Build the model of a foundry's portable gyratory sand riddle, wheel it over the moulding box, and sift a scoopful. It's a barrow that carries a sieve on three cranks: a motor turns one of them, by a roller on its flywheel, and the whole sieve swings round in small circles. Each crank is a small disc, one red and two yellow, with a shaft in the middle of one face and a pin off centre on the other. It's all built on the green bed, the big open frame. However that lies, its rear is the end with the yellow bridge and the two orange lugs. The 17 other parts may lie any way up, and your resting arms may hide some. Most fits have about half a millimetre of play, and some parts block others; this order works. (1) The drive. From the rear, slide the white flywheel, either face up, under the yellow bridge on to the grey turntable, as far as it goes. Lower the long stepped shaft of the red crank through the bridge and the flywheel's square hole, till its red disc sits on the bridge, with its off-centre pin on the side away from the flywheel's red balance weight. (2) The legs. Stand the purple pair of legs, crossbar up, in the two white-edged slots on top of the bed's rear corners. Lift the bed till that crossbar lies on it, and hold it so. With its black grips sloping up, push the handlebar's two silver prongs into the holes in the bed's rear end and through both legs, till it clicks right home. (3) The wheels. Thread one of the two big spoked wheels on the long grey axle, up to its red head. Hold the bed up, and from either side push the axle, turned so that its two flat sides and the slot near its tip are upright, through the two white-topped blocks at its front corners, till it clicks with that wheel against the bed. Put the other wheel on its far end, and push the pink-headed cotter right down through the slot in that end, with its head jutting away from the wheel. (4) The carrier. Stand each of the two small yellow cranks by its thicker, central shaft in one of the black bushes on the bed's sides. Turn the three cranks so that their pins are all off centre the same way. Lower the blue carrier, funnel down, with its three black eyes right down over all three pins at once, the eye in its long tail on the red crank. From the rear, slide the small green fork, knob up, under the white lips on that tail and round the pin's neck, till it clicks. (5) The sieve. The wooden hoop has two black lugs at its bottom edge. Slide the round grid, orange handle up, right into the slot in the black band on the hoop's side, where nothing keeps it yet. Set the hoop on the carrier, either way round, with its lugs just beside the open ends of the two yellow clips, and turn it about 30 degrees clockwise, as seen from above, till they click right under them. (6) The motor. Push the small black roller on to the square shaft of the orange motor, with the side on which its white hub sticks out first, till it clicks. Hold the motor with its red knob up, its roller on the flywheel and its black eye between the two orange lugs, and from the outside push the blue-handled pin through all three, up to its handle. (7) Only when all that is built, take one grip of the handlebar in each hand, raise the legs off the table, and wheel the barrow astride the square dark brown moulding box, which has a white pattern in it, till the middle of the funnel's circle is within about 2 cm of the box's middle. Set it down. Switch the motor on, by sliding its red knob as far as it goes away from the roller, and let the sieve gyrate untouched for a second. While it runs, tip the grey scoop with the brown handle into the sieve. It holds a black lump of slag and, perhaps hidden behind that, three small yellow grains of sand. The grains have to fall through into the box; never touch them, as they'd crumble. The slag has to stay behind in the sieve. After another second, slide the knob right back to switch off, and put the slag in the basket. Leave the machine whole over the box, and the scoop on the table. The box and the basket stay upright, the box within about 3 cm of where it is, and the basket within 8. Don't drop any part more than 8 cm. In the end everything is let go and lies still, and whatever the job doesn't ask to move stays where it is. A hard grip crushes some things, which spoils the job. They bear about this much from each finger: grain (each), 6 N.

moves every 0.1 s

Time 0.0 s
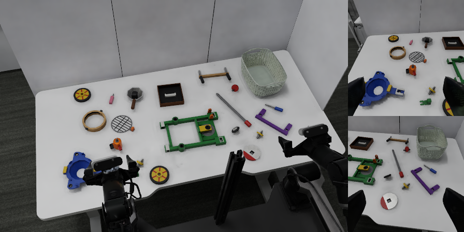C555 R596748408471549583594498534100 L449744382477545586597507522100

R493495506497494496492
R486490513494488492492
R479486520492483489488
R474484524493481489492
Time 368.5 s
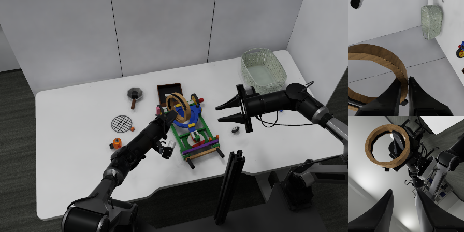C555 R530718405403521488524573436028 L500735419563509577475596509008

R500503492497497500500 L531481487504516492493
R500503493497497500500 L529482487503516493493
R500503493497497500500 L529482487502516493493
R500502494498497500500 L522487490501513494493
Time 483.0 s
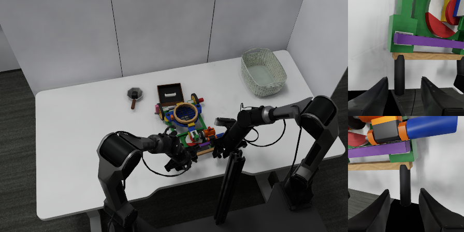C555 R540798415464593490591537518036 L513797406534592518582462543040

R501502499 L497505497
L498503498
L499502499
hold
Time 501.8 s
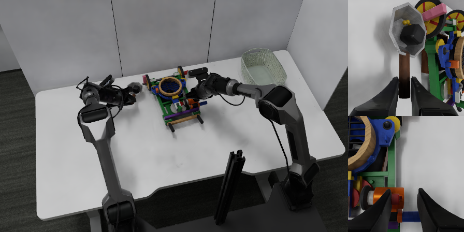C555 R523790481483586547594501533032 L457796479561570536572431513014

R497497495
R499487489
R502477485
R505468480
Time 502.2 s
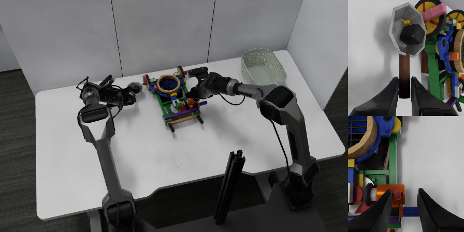C555 R523788480483587547595500533032 L457796479561570536572431513014

R507463476
R506476480
R505490485
R504499490
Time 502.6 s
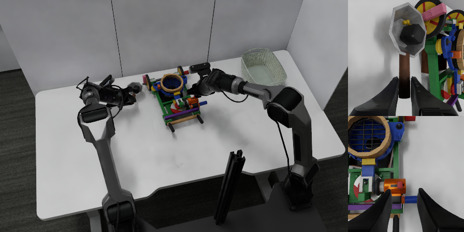C555 R524778476483585549595501532032 L457796479561570536572431513014

R503502491
R502501492
R502500492
R502500494
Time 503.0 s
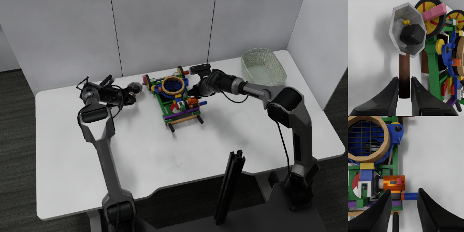C555 R524778475484586547595501532032 L457796479561570536572431513014

R501499496
R500499498
hold
hold
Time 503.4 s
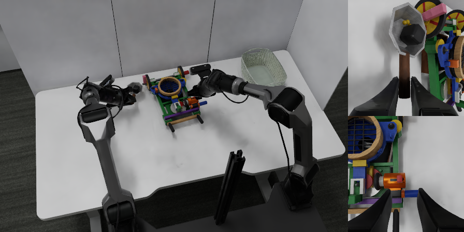C555 R524778474484587547595501532032 L457796479561570536572431513014

hold
hold
hold
hold
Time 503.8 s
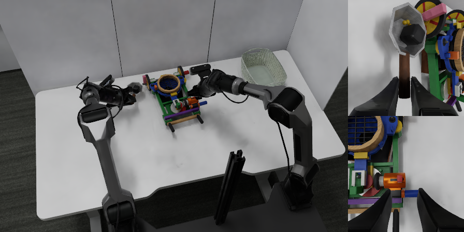C555 R524778474484587547595500532032 L457796479561570536572431513014

hold
hold
hold
hold
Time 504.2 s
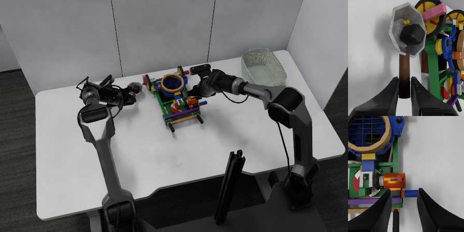C555 R524778474484587547595500532032 L457796479561570536572431513014

hold
hold
hold
hold
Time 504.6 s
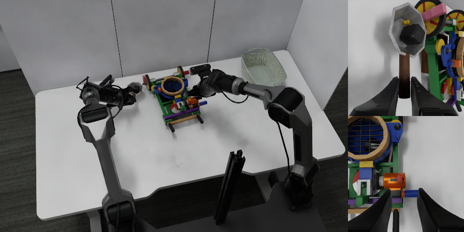C555 R524778474484587547595500532032 L457796479561570536572431513014

hold
hold
hold
hold
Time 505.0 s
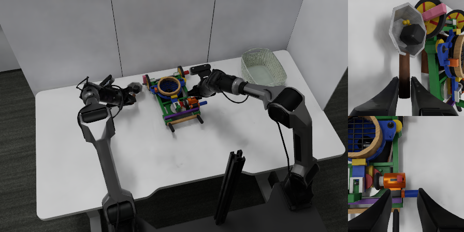C555 R524778474484587547595500532032 L457796479561570536572431513014

hold
hold
hold
hold
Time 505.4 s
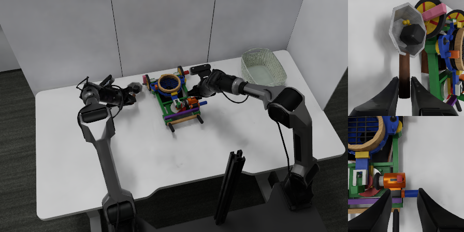C555 R524778474484587547595500532032 L457796479561570536572431513014

R515496499501502500500 L500486500502500501490
R529492498501503500500 L500471500505500502490
R530492498501504500500 L500470500506500502490
R534491502502504501500 L504472498505500501490
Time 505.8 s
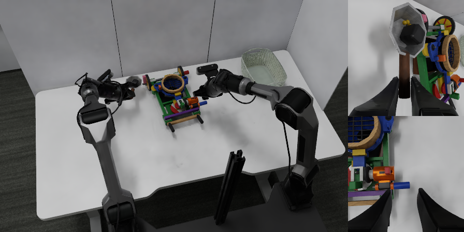C555 R532776472486587547596500529032 L456787480559569541573432509014

R537490502502505501500 L508477496503500501490
R532492503502504501500 L508483497
R534491502502504501500 L517486497500501500490
R536490501502503501500 L526490495
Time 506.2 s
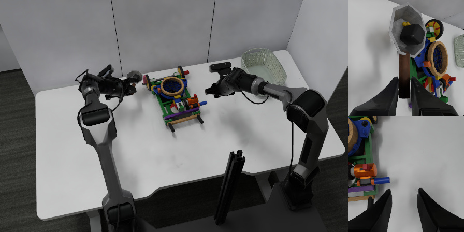C555 R544772472488587549597500524032 L459780480559569542574433507014

R531492501502503501500 L526493495498502499490
R532491501501503501500 L531497495497502499490
R535491500501504501500 L535501495495502499490
R531492500501504501500 L532503495495501500490
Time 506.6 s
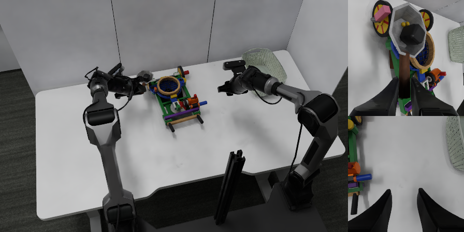C555 R555768471490586550598500520032 L470778478562569538573432506014

R533492500501504501500 L535504495495501500490
R536492499501504501500 L536503495495501499490
R532493499501503500500 L531503496495501499490
R533493500501504500500 L518503498
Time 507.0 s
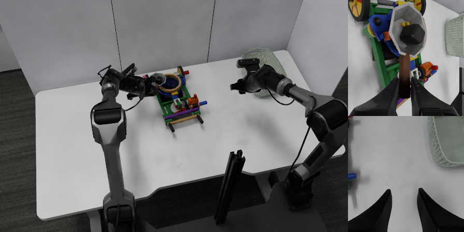C555 R565765470491586551599500516032 L481778476564570532572431508014

R532493500500504500500 L507503500
R532494499500504501500 L500502502
R521497498 L499502503
R518499498 L499502503
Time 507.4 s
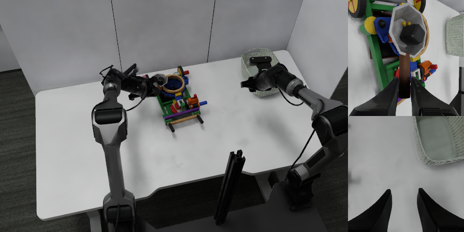C555 R575762470492585552599501512032 L482778475564570531572431509014

R517499499499502500500 L500502503
R517499499 L500502502
R515499499499502500500 L500502502
R513500498500502500500 L500502501
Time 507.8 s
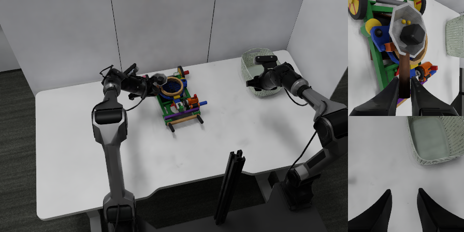C555 R580761470493585552599501511032 L482778476564570532572431509014

R512500499
R511500499499502500500
R510500500
R510500499
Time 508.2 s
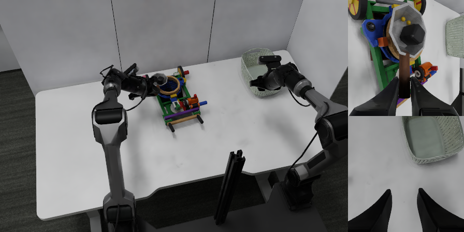C555 R583760470494585552599501510032 L482778476563571532572431509014

R507500500
R504501500
R503502500
R502502500
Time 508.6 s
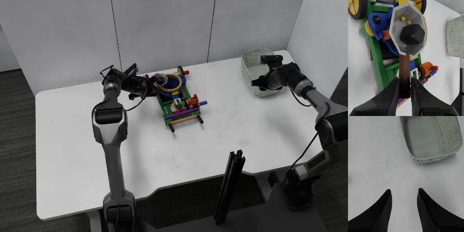C555 R584760470494585552599501510032 L482778476563571532572431509014

R502502500
R502502500
R502502500
R501502500
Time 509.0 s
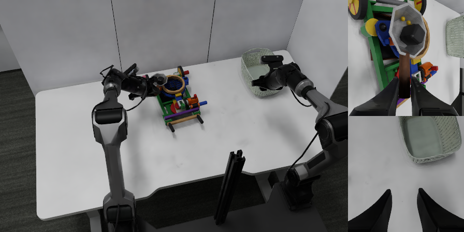C555 R584760470494585552600501510032 L482778476563571532572431509014

hold
hold
hold
hold
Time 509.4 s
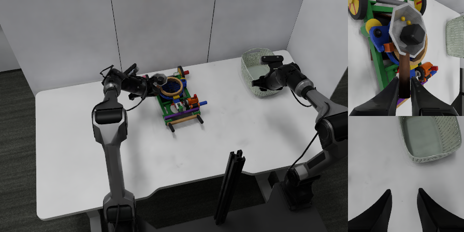C555 R584760469494585552600501509032 L482778476563571532572431509014

hold
hold
L500501502502499508490
L501502504503499516490
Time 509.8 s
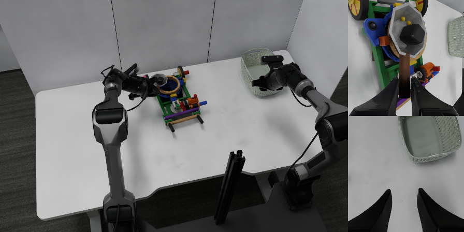C555 R584760469494585552600501509032 L482780476560573532575435509014

L501502506503499521490
L501499507504500522490
L499496508505501522490
L497494508506502522490
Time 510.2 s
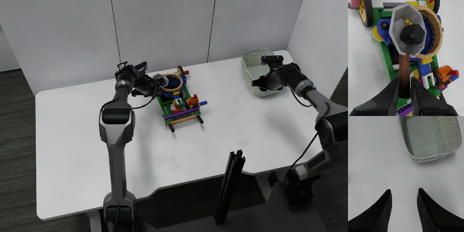C555 R584760469494585552600501509032 L483782478541585533589455505014

L496495508506505522490
L495494508507506521490
L494493509508508521490
L494495509507510520490
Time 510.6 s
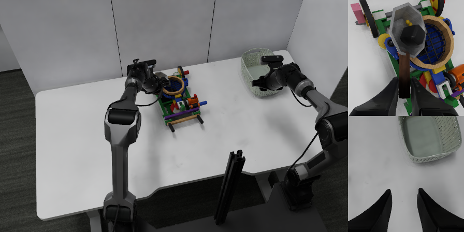C555 R584760469494585552600501509032 L483781479525590535597475495014

L493495508507510520490
L494497507506510521490
L496498505506508521490
L498497504507506520490
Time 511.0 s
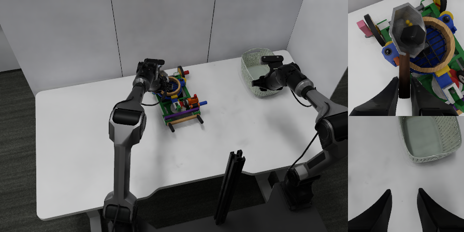C555 R584760469494585552600501509032 L481781481507592539598501481014

L500497503508503520490
L501497502509501520490
L501497500509500521490
L502496499510499521490
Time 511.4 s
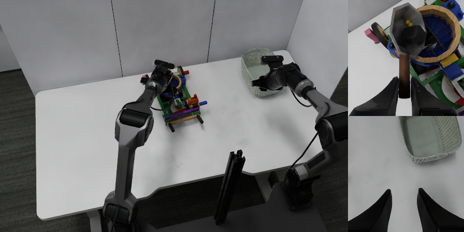C555 R584760469494585552600501509032 L483781481487588546594526479014

L502494499510499521490
L502493499511498521490
L501493499510498522490
L500495497509497523490
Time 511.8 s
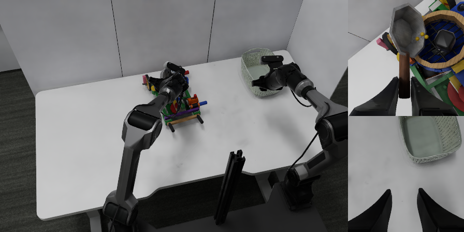C555 R584760469494585552600501509032 L486779481468576557585549482014

L499495496509497524490
L499493495509497524490
L497494497507497516490
L495496498504498509490
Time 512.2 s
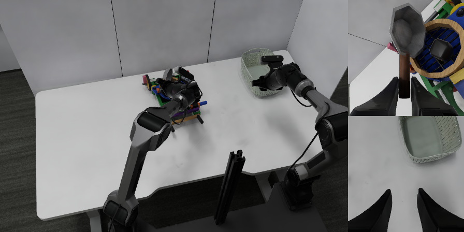C555 R584760469494585552600501509032 L488778481454563563573567486014

L493497499502498504490
L493498498501497503490
L493498498501497502490
L494498498501497502490
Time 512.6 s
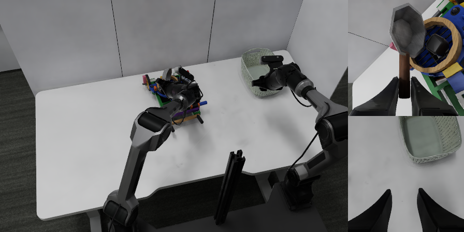C555 R584760469494585552600501509032 L487777481452561563572568488014

L496499499
L497499499
hold
hold
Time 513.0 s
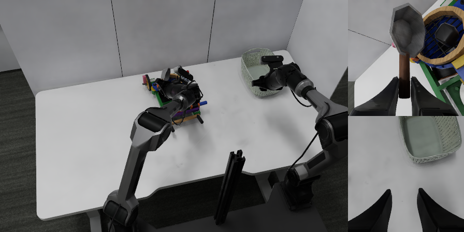C555 R584760469494585552600501509032 L486777480451560562571569489014

hold
hold
hold
hold
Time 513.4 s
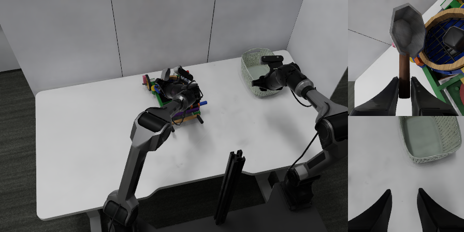C555 R584760469494585552600501509032 L486777480450560562571569489014

hold
hold
hold
hold
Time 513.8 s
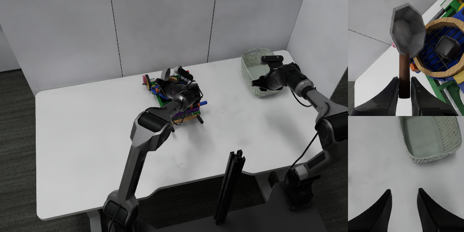C555 R584760469494585552600501509032 L486777480450560562571569489014

hold
hold
hold
hold
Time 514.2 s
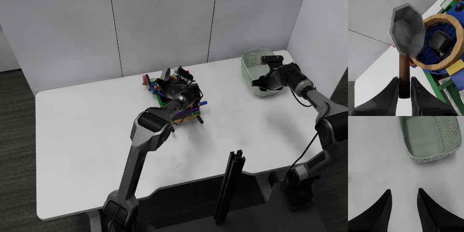C555 R584760469494585552600501509032 L486777480450560562571569489014

hold
hold
hold
hold
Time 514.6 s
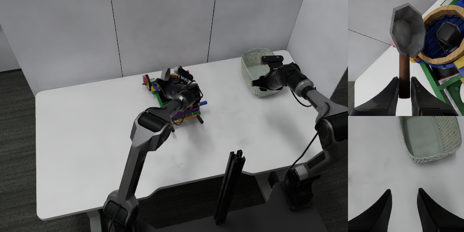C555 R584760469494585552600501509032 L486777480450560562571569489014

hold
hold
hold
hold
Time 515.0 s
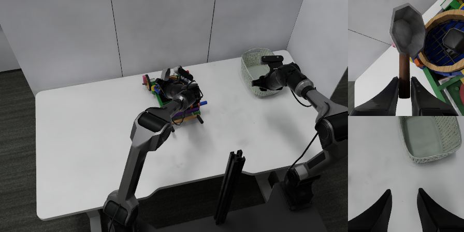C555 R584760469494585552600501509032 L486777480450560562571569489014

hold
hold
hold
hold
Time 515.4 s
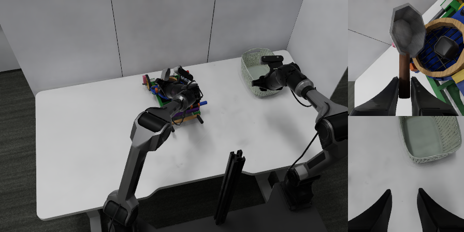C555 R584760469494585552600501509032 L486777480450560562571569489014

hold
hold
hold
hold
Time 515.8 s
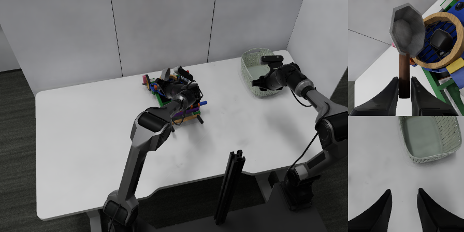C555 R584760469494585552600501509032 L486777480450560562571569489014

hold
R486503501500499500500 L495501500499500495490
R471507502500498500500 L491501500498500489490
R461510503500496500500 L489500500498500485490
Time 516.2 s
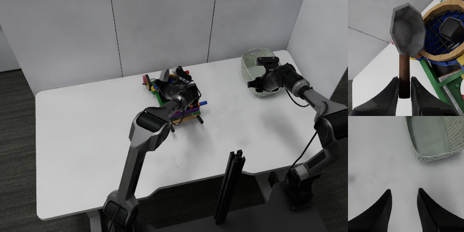C555 R579763469493586550599502510032 L484778479453564561574566489014

R458509505501496499500 L488499501498499482490
R457506506502495499500 L489498501499499482490
R458505507502495499500 L490499501499500482490
R458505507502495499500 L491499501499500481490
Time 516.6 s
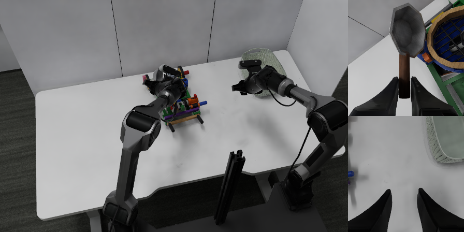C555 R565767470491587549599501515032 L478778479463573558585552490014

R457506506502495499500 L492498501499500481490
R457506506502496500500 L492498501499500481490
R456506506502495500500 L492497502499500481490
R456506506502495500500 L492497502499501481490
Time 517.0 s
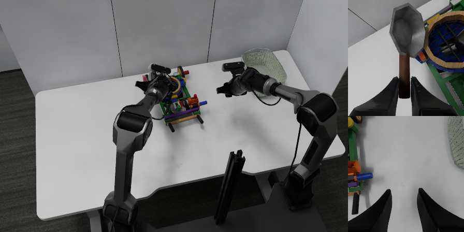C555 R551771471489587549598501520032 L474779478476580555594534491014

R456506505502495500500 L492496503500500482490
R456506505502495499500 L493495503501500482490
R456506505502495499500 L492495503501500482490
R457506505501495499500 L492494504501500481490
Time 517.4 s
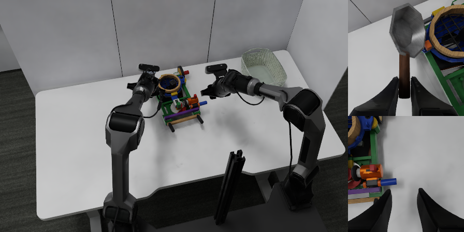C555 R536775472486586548597501526032 L470779477490585551598517492014

R459507504501495499500 L493493504501500481490
R459507503501495498500 L492493505502500481490
R460507502501496498500 L491492505502499482490
R474504502501497498500 L488492505502499480490
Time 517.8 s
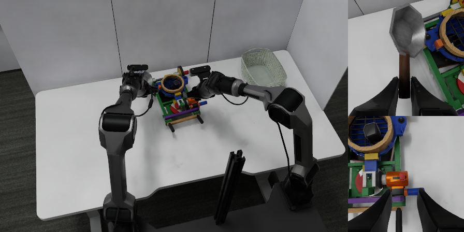C555 R522779473483586548595501531032 L466780477506587548600497493014

R489500501 L485491505502498477490
R499497501 L483491504501498476490
R501496501 L483492503501498475490
R502496502 L484495504500498475490
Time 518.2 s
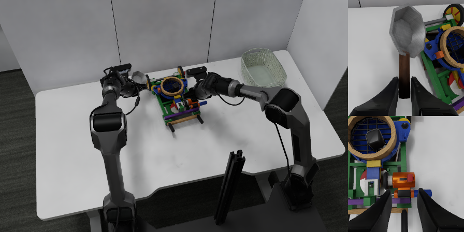C555 R520779472483586547595501532032 L460779476527584547596471497014

R502496502 L484497505500498475490
R502497502 L484501505499498475490
R501498501 L484504505498498476490
L487508505498498479490
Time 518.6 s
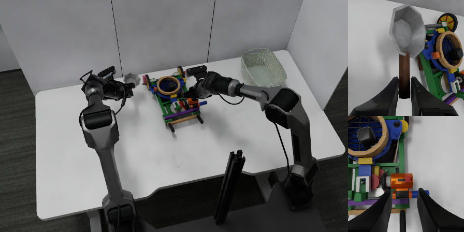C555 R521778473484586548595500532032 L454782476546576545585447503014

L489511505498498482490
L493517505497498486490
L495521506497499490490
L498522506497499493490
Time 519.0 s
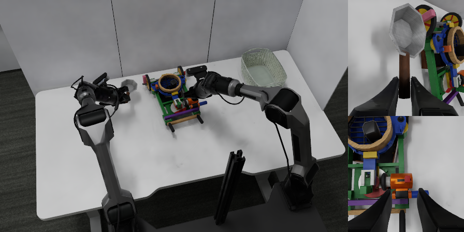C555 R521778473484586548595500532032 L452790476556572540576436509014

L499519506498499495490
L499515506499499496490
L499511506500499497490
L499507506
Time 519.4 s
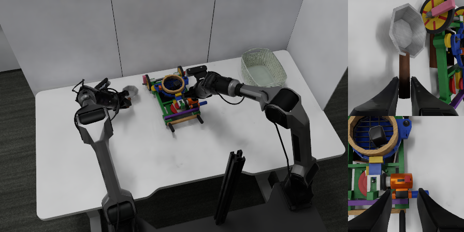C555 R521778473484586548595500532032 L452798475558573537575435512014

L499505506501499498490
L499503507
L499503507502499498490
L499503507
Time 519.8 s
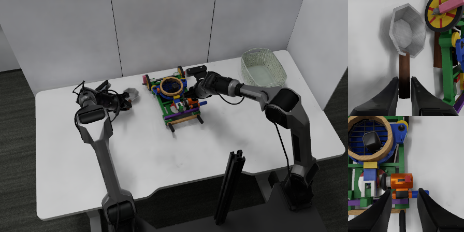C555 R521778473484586548595500532032 L452801475559573535574434513014

L499504507501499498490
L498501507
L499497507502499498490
L499495506503499498490
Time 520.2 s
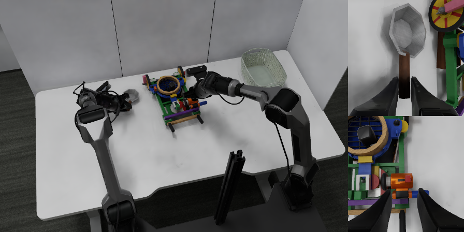C555 R521778473484586548595500532032 L452802476559573534574434514014

L499495506503499498490
L499495506503499499490
L499495506503499499490
L499496505
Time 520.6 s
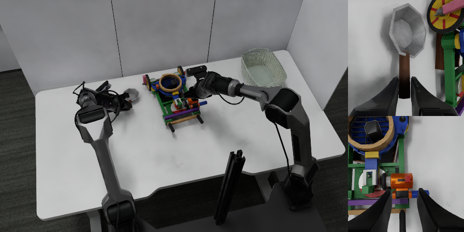C555 R521778473484586548595500532032 L452802476559572535573433514014

L499497504
L499498502
hold
hold
